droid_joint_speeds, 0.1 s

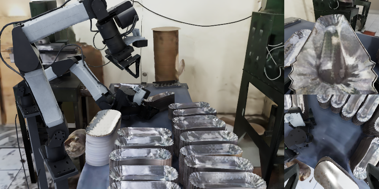R joints -14 78 98 -85 -7 -10, 273 -307 295, 45 2 -89, -2 -100 -3, 98. L joints -53 152 103 28 -55 -17, 482 -151 33, 98 6 -21, 6 -100 -2, 82. Camera -151 -1054 554, 50 78 -38, 84 -54 0

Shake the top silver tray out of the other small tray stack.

[0.00, 0.00, 0.00, 0.00, 0.00, 0.00, 0.00, -0.04, 0.02, 0.03, 0.02, -0.06, 0.01, 0.16]
